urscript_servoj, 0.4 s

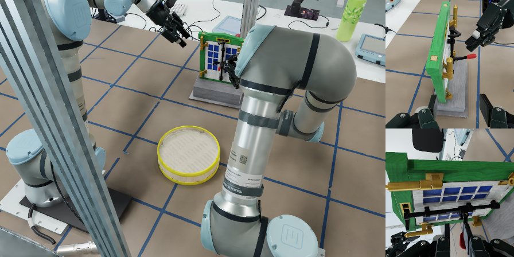R joints 93 -57 120 -221 -47 74, 613 -23 201, 64 71 -30, -20 -22 -95, 22. L joints -81 -105 -96 -68 46 89, 629 152 262, 12 -69 -71, -98 -18 0, 60. Camera -367 -279 928, 63 26 -73, 37 -93 0
servoj([1.6269, -0.9913, 2.0902, -3.8584, -0.8259, 1.2874]) # right
rq_move(191) # right
servoj([-1.4064, -1.8369, -1.6708, -1.1848, 0.7998, 1.5509]) # left
rq_move(83) # left

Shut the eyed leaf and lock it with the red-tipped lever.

servoj([1.6631, -0.9862, 2.0880, -3.8739, -0.8813, 1.3195]) # right
rq_move(193) # right
rq_move(84) # left
